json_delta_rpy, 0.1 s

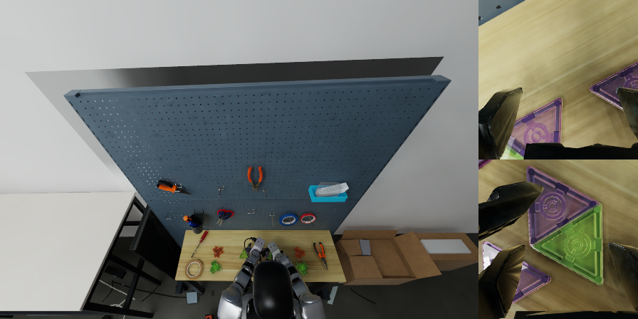R 283 -66 16, 36 28 -89, 52 -85 -6, 72. L 330 20 22, 58 -16 -80, -43 -89 -14, 81. Camera -51 79 1237, 69 5 -73, 3 -100 -4

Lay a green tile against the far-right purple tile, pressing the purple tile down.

{"right": {"position": {"x": -1.9, "y": -0.7, "z": 5.8}, "rotation": {"roll": 0.1, "pitch": -0.1, "yaw": 0.1}, "grip": 0.90}, "left": {"grip": 1.00}}
